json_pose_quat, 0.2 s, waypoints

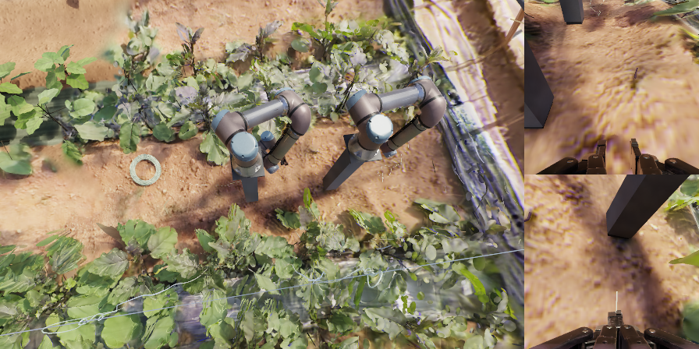R -142 -32 297, 38 41 -83, 92 -8 38, 1. L -217 455 236, 3 -68 -73, -100 -1 -3, 27. Camera 475 -292 2102, -30 4 -95, 14 99 0
{"right": {"position": [-0.142, -0.032, 0.297], "rotation": [0.012, -0.675, -0.678, -0.291], "gripper": 0.001}, "left": {"position": [-0.217, 0.455, 0.236], "rotation": [0.246, 0.657, -0.659, 0.272], "gripper": 0.027}}

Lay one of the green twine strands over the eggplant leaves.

{"right": {"position": [-0.160, 0.070, 0.277], "rotation": [0.067, -0.681, -0.685, -0.249], "gripper": 0.000}, "left": {"position": [-0.219, 0.425, 0.236], "rotation": [0.267, 0.645, -0.652, 0.296], "gripper": 0.026}}
